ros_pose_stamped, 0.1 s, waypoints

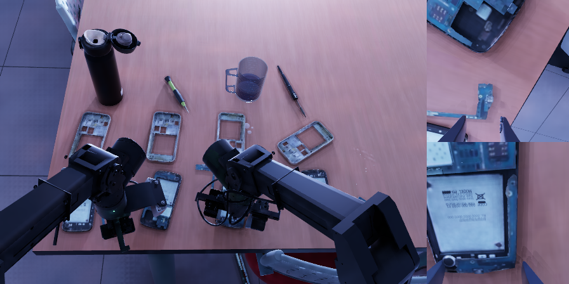R 301 -123 21, -1 0 -100, -35 -94 0, 57. L 303 121 49, -2 1 -100, -97 -24 1, 27. Camera 1 4 868, 51 -10 -86, -10 -99 6
right_pose: {position: {x: 0.3011, y: -0.1227, z: 0.0213}, orientation: {x: 0.984, y: -0.178, z: -0.006, w: 0.000}}
right_gripper: {position: 0.0567}
left_pose: {position: {x: 0.3035, y: 0.1209, z: 0.0493}, orientation: {x: 0.787, y: -0.616, z: -0.009, w: 0.001}}
left_gripper: {position: 0.0271}

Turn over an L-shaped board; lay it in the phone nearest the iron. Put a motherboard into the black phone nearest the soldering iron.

right_pose: {position: {x: 0.3006, y: -0.1277, z: 0.0413}, orientation: {x: 0.984, y: -0.179, z: -0.006, w: 0.001}}
right_gripper: {position: 0.0562}
left_pose: {position: {x: 0.3038, y: 0.1219, z: 0.0493}, orientation: {x: 0.786, y: -0.619, z: -0.009, w: 0.000}}
left_gripper: {position: 0.0275}
